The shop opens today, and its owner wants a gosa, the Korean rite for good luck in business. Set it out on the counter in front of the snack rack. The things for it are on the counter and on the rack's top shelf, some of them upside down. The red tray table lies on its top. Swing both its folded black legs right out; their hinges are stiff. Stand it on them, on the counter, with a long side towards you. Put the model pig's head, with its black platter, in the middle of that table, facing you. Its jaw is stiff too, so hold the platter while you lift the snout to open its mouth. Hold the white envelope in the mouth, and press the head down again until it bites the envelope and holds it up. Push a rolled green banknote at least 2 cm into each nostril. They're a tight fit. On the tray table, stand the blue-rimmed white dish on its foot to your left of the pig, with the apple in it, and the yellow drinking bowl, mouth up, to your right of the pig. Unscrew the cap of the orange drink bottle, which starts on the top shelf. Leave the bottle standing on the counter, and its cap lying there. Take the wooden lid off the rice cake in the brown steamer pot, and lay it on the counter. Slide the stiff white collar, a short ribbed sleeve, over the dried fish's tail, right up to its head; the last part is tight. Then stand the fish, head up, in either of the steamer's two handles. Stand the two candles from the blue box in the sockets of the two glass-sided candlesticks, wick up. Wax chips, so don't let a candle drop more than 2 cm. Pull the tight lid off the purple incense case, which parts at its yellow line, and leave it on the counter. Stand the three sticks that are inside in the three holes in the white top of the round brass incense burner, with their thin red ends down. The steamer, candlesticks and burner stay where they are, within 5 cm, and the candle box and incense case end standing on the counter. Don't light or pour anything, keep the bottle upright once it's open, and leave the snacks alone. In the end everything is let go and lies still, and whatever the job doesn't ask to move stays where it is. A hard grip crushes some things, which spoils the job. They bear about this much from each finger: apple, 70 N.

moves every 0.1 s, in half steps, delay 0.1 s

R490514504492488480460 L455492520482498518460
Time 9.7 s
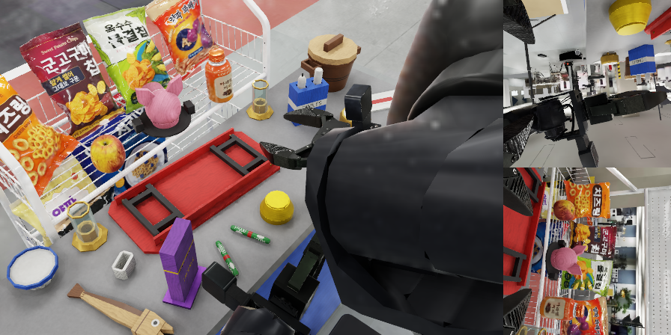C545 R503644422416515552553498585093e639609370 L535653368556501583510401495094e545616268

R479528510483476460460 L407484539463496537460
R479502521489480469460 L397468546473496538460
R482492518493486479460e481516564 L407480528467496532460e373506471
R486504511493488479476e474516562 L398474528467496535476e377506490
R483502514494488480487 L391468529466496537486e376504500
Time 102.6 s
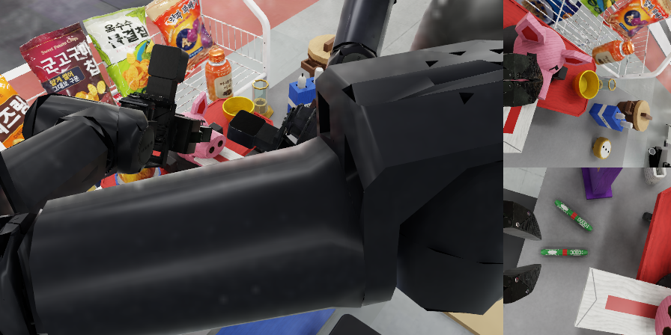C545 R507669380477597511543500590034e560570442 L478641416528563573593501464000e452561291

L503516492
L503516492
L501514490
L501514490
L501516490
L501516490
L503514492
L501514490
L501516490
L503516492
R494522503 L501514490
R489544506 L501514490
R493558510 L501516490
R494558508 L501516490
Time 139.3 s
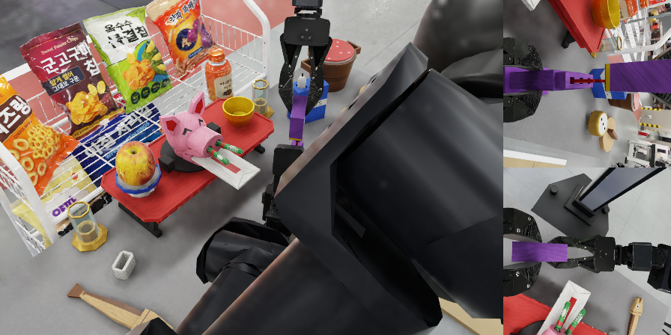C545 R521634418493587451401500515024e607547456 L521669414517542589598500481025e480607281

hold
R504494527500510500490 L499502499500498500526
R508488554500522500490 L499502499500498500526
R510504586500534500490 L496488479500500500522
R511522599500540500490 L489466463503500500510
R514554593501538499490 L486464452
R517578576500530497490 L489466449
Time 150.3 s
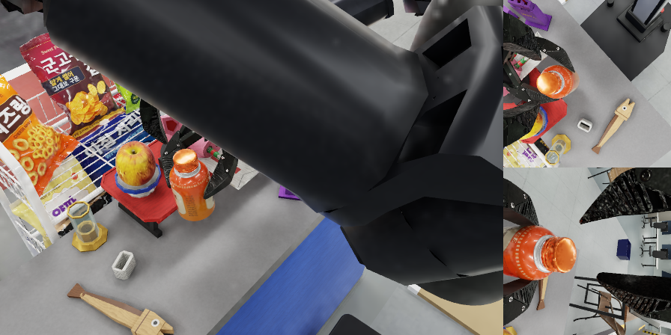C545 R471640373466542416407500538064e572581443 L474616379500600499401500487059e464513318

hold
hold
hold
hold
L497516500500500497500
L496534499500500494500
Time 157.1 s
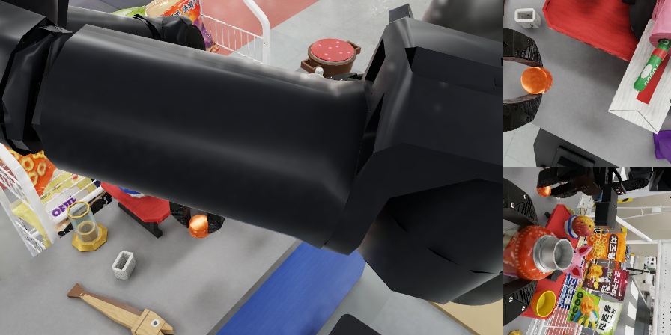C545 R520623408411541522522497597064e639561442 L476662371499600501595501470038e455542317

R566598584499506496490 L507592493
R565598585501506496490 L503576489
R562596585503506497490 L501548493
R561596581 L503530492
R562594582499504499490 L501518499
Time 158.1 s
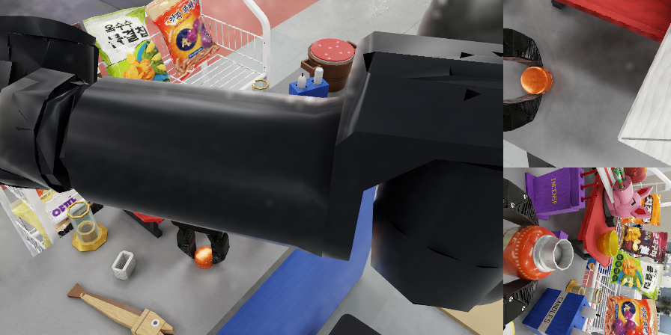C545 R543663441413541527528498596064e640568440 L477682370500600501595500470038e457556320

R504516501 L501504496500500500520
R504514501 L500502497499500501510
R504510501500500500530 L500502497
R504504501500500500530 Le499508493
R503502500500500500527 Le497508492
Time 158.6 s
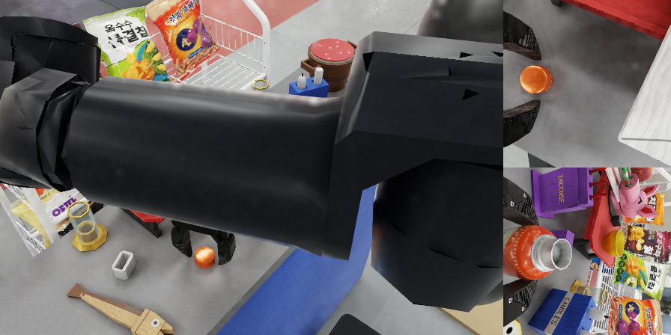C545 R543666441413541527528497596072e639571439 L477682370500600500595500470059e457557321

R504504501500502497514
R504504501
R504504501
R506504503
R504502501
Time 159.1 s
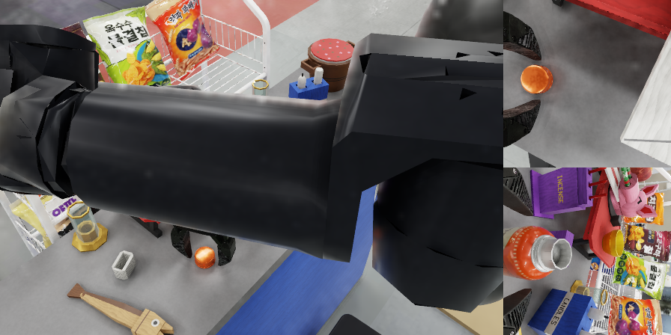C545 R543666441413541527529497596094e640571439 L477683370500600500595500470059e457558320

hold
hold
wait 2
R533484490 L499466499
R565470480 L499430499
R574454480500492489460 L497410508
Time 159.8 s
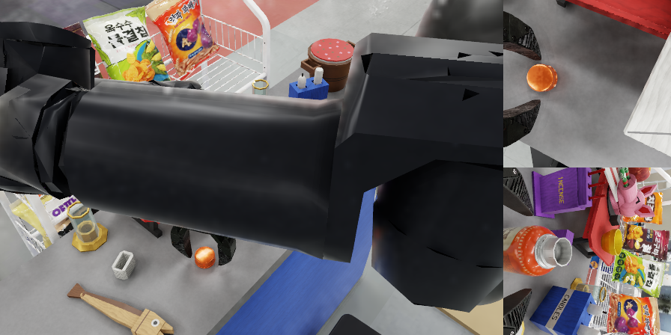C545 R548664440413541528529497596094e641566439 L478679369500600499595499470059e456556319

R564438487500486480460 L497410508
R527418513501476467460 L497446506e493478482
R497410525500468455461 L497480506e496500487
R462400549503466455477
R449416551503464455487
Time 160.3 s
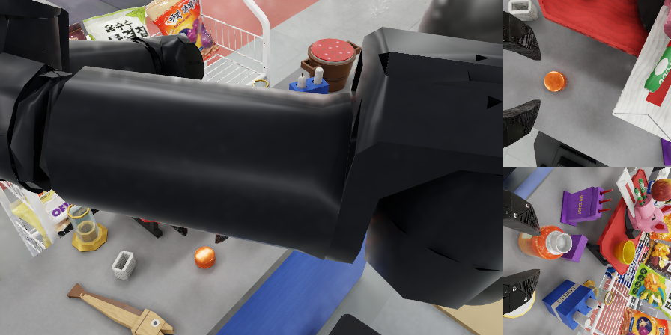C545 R560649443427568511508492599045e646532437 L477665370500600500595500470059e454549316

R431440569506464458495
R421462585507464459500e457522545
R439472561507478479500e467528538
R443490556504482482500
R462504541500488483500
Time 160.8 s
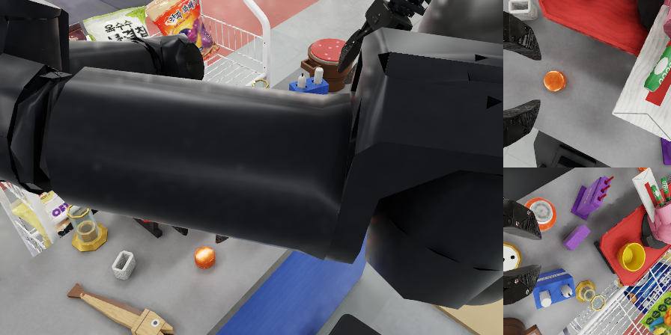C545 R547640457455589496478493597036e639527440 L477665370500600500595500470059e454549315

R457502537503482489500
R465504541503486483500
R463492537500504494500e483654506
R448490544500502494500e445610513
R453496549503490486500
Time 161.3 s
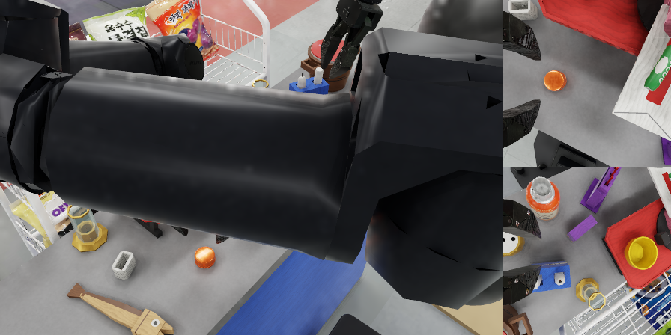C545 R540641467469595493468496595036e634559446 L477665370500600500595500470059e454549315

R435508556500482475500
R453504544501488482500
R477502517500496494500
R499498507
hold
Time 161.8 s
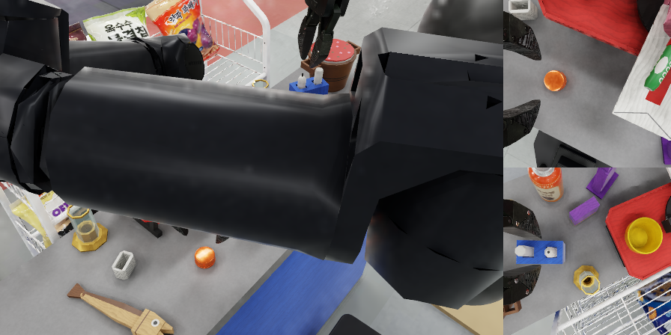C545 R531642476481598492459500591036e617570450 L477665370500600500595500470059e454549315

hold
hold
R493520499
R489542494
R490556490
R492556491
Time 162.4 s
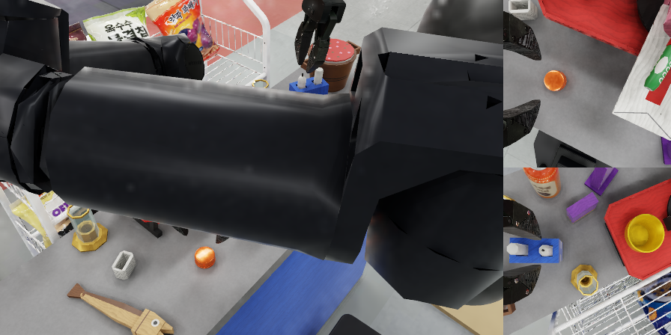C545 R529647476481598492459500591036e615572450 L477665370500600500595500470059e454549315

R494540494
R499526496
R500512500500500500464
R501506499500500500464
R500502500500500500474
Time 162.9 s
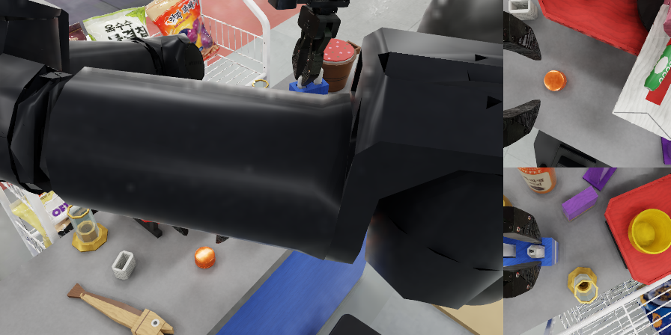C545 R528654475481598491459500591022e613576449 L477665370500600500595500470059e454549315

R500500500500500500483
R500500500500500500483
R500502500500500500483
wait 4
R500496500
R500490500
R500480500
R500470503
R500462503
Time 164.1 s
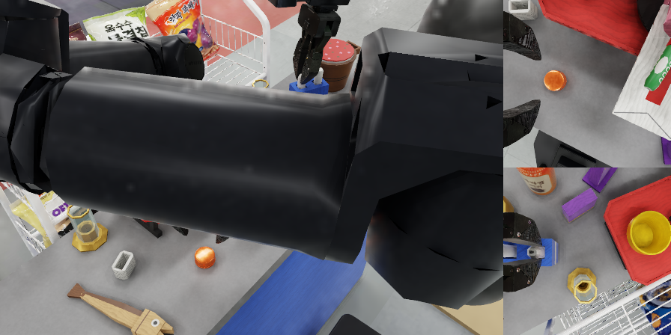C545 R528652474481598491459501591018e613575449 L477665370500600500595500470059e454549315

R500454503
R499446501
R499442501
R499440501
R500440503
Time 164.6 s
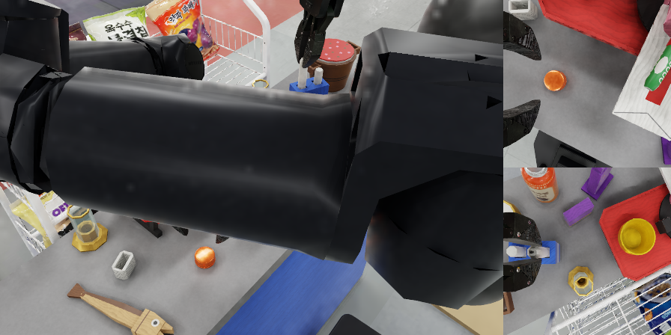C545 R528641474482598491459501591018e614571451 L477665370500600500595500470059e454549315

R499442504
R497444503
R486440506501506501490
R476436510501510501490
R438464520501524501490
